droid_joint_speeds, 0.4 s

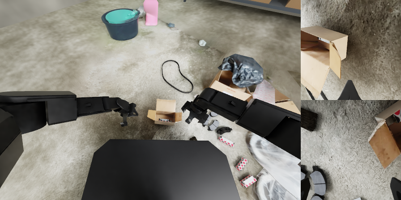R joints -35 32 65 -85 55 79 -14, 461 -216 168, -4 1 -100, 65 76 -2, 98. L joints 48 -37 -100 75 -61 -7 29, 474 135 156, -2 -58 -82, 1 82 -58, 0. Torso joints 323. Base. Camera 216 27 774, 51 3 -86, 2 -100 -2

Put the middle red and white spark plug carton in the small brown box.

[0.33, 0.12, -0.53, -0.09, -0.33, 0.11, 0.47, 0.00, 0.00, 0.00, 0.00, 0.00, 0.00, 0.00, 0.00, 1.00, 0.000, 0.000, 0.000, -0.003]
